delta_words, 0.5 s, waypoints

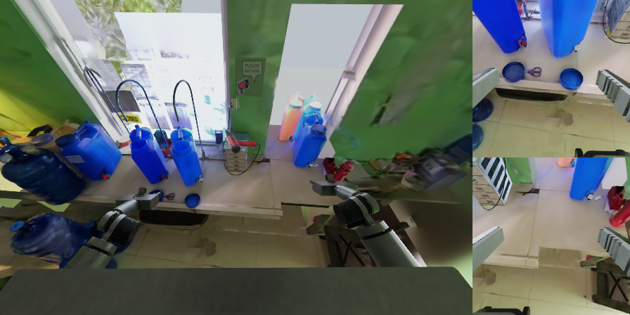R 417 665 457, 0 67 74, 100 0 0, 78. L -438 730 430, -2 66 75, 100 2 2, 78. Base. Camera 1158, 0 73 68, 100 0 0

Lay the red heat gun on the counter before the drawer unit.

R tipaway 0 B524506526
